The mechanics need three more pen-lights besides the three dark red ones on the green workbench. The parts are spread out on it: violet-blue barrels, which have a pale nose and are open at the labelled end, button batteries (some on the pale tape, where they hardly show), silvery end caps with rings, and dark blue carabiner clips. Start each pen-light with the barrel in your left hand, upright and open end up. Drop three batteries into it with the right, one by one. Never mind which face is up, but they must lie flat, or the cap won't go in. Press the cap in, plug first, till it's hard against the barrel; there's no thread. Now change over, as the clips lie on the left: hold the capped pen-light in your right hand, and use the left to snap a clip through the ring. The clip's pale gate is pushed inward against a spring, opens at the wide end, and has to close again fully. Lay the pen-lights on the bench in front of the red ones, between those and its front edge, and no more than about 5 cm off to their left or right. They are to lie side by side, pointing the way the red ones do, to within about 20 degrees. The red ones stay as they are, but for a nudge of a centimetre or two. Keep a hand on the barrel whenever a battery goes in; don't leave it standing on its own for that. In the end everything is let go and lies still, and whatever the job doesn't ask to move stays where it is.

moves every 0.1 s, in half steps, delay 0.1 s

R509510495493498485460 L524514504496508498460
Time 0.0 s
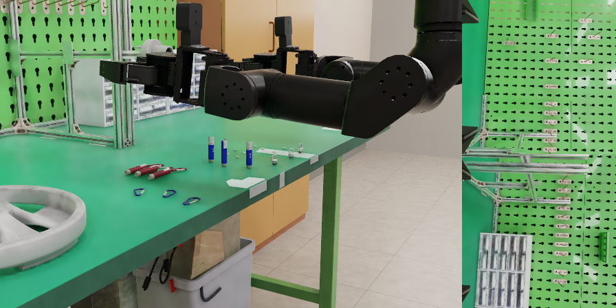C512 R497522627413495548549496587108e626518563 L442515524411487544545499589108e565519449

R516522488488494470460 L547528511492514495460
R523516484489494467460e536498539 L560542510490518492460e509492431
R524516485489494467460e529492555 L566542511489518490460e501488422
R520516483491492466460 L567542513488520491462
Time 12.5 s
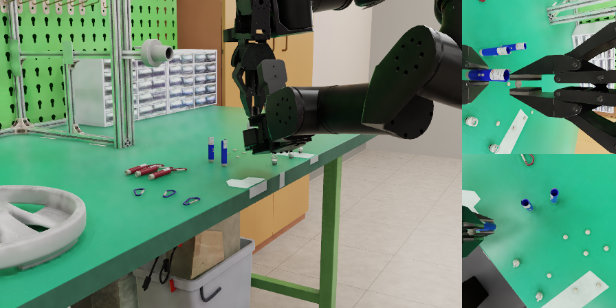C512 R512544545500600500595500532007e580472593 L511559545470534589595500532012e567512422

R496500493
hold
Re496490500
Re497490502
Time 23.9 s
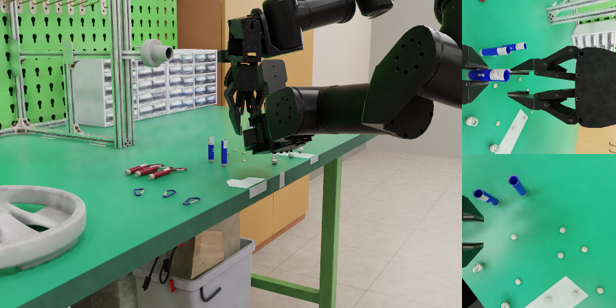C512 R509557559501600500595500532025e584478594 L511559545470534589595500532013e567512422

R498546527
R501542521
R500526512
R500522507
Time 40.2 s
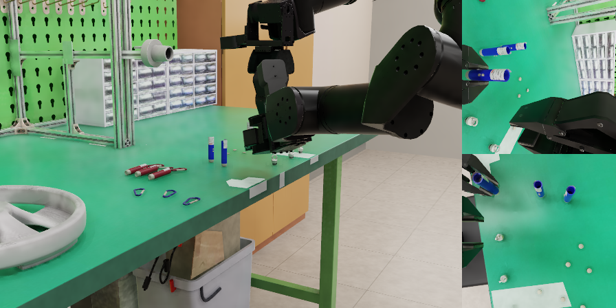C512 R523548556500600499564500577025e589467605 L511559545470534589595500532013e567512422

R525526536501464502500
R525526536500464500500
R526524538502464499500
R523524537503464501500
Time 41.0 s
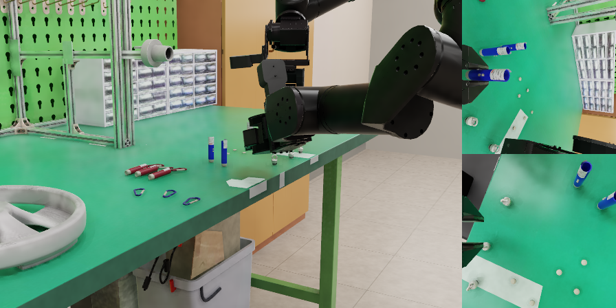C512 R534559568500600500515500599025e591464608 L511559545470534589595500532013e567512422

R510516517502484499500
R512518516502486499500
R507514512500488500500
R506508506500492500500
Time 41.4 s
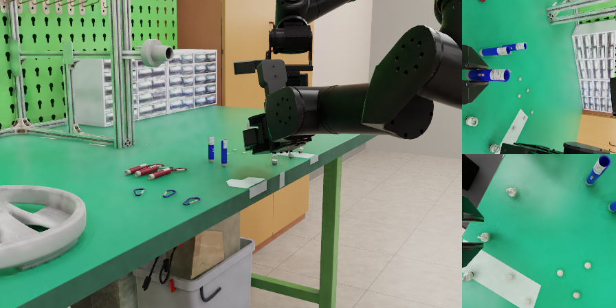C512 R536562571500600500504500600025e591464608 L511559545470534589595500532013e567512422

R502508503
R503512501
R503516501
R502516499
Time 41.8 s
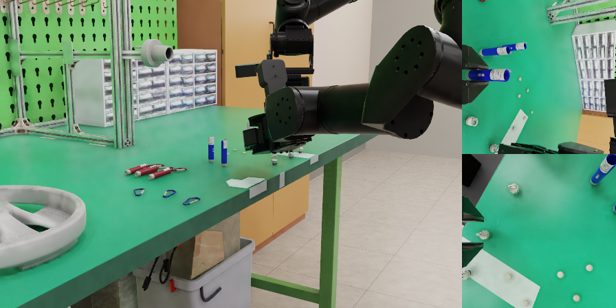C512 R536564572500600500502500600025e591464608 L511559545470534589595500532013e567512422

R502512499
R502506499
hold
hold
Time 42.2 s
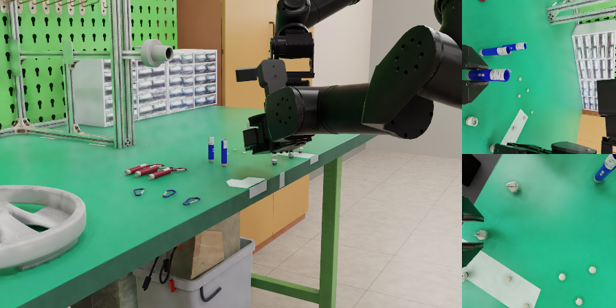C512 R536566572500600500502500600025e591465608 L511559545470534589595500532013e567512422

hold
R501510502
R502516503
R504518502
R502516503
R501512502
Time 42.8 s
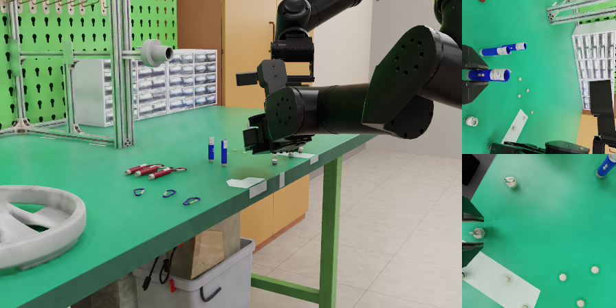C512 R537568573500600500502500600025e591466607 L511559545470534589595500532013e567512422

R501512502
R502514499
R502510499
R502504499
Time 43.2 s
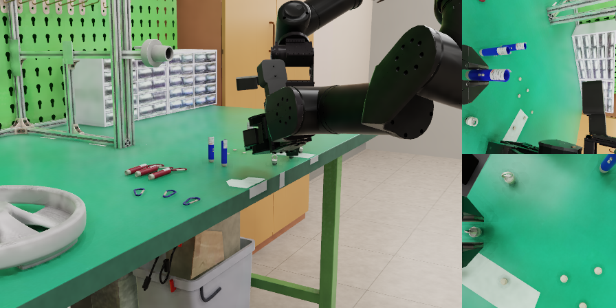C512 R537571573500600500502500600025e591467607 L511559545470534589595500532013e567512422

hold
hold
hold
R500500500500500500475
R500500500500500500475
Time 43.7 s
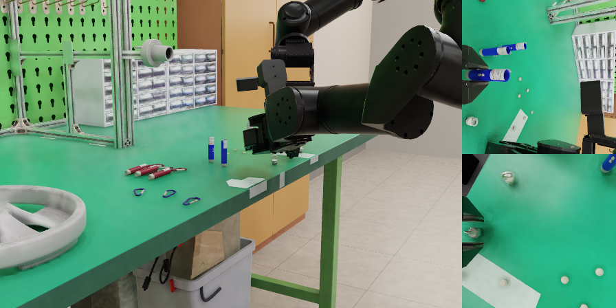C512 R537571573500600500502500600020e591468607 L511559545470534589595500532013e567512422

R500500500500500500486
R500500500500500500488
R500500500500500500488
R500500500500500500489
R499472498
R499444498
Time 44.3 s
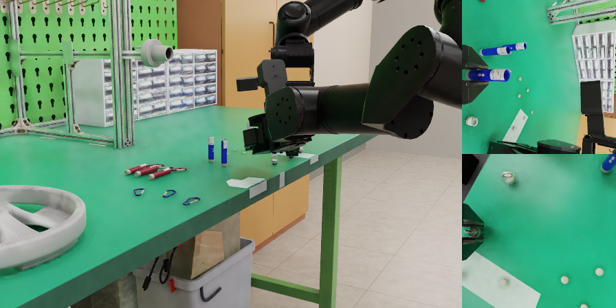C512 R537571573500600500502500600012e591468607 L511559545470534589595500532013e567512422

R486432492500514500490
R473436483500530500490
R469452477499534503490
R471464476499534503490
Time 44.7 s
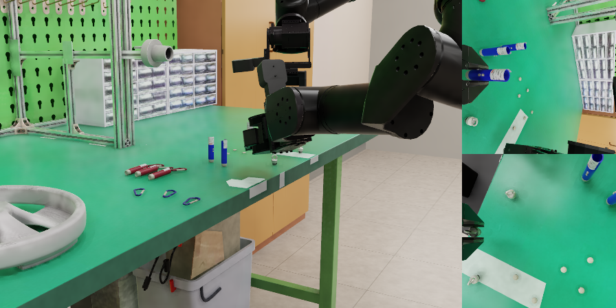C512 R534559569501600500516500599012e592464608 L511559545470534589595500532013e567512422

R474468474500536500490
R475470471499536498490
R473470467497534499490
R472468466498534501490
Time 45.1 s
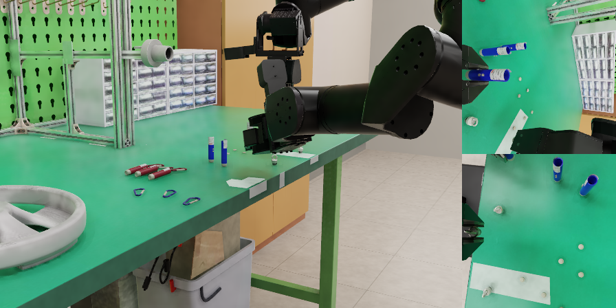C512 R529553564501600500543500591012e591464608 L511559545470534589595500532013e567512422

R472468466500534500490
R474468465497534499490
R475468466497534499490
R475468466500534500490
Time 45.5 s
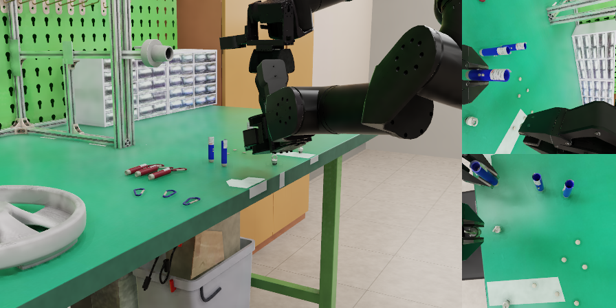C512 R523546559502600499565500576012e589465606 L511559545470534589595500532013e567512422

R472472463498534501490
R474474462497534499490
R472484463499534498490
R472492463498530501490
